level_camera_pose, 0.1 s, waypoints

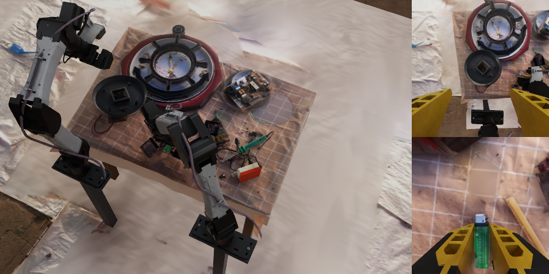R -130 1267 808, 12 92 38, 95 1 -33, 21. L -369 966 931, 20 89 41, 91 -1 -42, 94. Camera 1281, 0 84 54, 100 0 0
R467817452512592538595501467021 L408741483520589541591499458094

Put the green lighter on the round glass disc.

R467811453513591539594500467000 L413748477520589542591499458078
